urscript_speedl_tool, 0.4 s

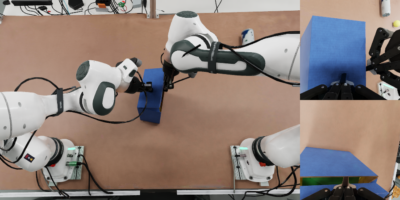R 62 768 341, -14 93 -34, 5 -34 -94, 0. L -8 760 336, 61 78 15, 79 -59 -14, 0. Camera 1039, -1 94 35, 100 1 0

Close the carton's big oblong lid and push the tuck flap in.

speedl(in_tool([0.007, -0.004, 0.014, 0.00, 0.00, 0.00]), a=5) # right
rq_move(255) # right
speedl(in_tool([-0.005, -0.004, 0.015, 0.00, 0.00, 0.00]), a=5) # left
rq_move(255) # left
